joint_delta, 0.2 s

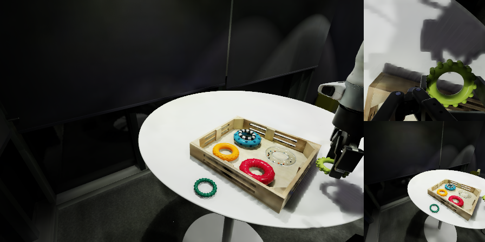R joints -13 -8 23 -157 3 149 -21, 390 63 66, 1 0 -100, -48 87 0, 66. Camera 279 551 396, 77 -42 -48, -49 -87 -4

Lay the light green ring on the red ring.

R522483506543513438489460
